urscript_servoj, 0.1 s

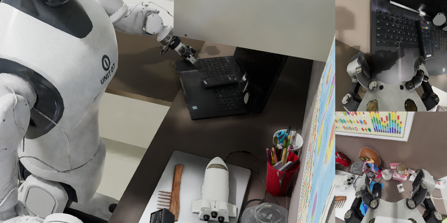R joints -85 -76 122 -127 -50 -27 60, 459 -347 276, 94 25 -25, 25 -97 1, 120. L joints 136 -56 -138 -79 16 -28 -30, 160 691 32, 73 15 -67, 46 -83 31, 120. Camera 536 -710 967, -26 72 -64, 94 34 0
servoj([-1.4919, -1.3352, 2.1218, -2.2246, -0.8652, -0.4637, 1.0527]) # right
rq_move(0) # right
servoj([2.3706, -0.9814, -2.4097, -1.3706, 0.2778, -0.4913, -0.5215]) # left
rq_move(0) # left

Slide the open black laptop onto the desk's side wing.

servoj([2.3968, -1.0348, -2.4096, -1.4462, 0.2762, -0.4537, -0.5198]) # left
